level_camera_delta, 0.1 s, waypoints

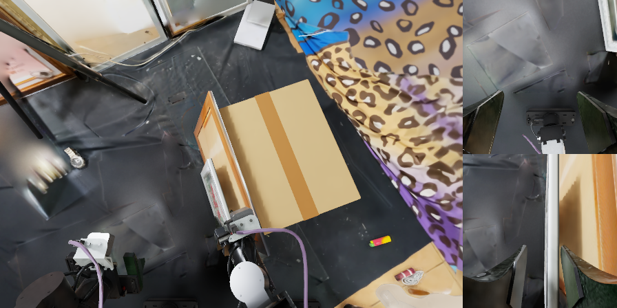R -16 558 -78, -40 49 77, 91 22 34, 40. L -268 552 -184, 0 88 48, 100 0 -1, 87. Camera 874, 0 99 16, 100 0 0

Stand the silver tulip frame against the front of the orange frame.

R504529492491502491500 L500500500501500500501
